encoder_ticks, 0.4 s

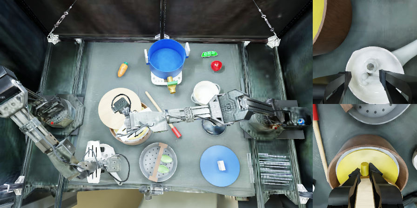R joints 8 45 -51 -6 92 59, -76 90 114, 9 5 -100, -65 76 -2, 13. L joints -50 1 31 18 63 -61, -186 239 78, 24 -17 -96, -97 -4 -24, 40. Camera -211 12 924, 29 1 -96, 2 -100 0
2142,2562,1473,1984,3089,2719,13,1482,2055,2403,2256,2769,1353,40

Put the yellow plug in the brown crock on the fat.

2142,2558,1515,1983,3046,2727,0,1482,2055,2403,2256,2769,1353,41
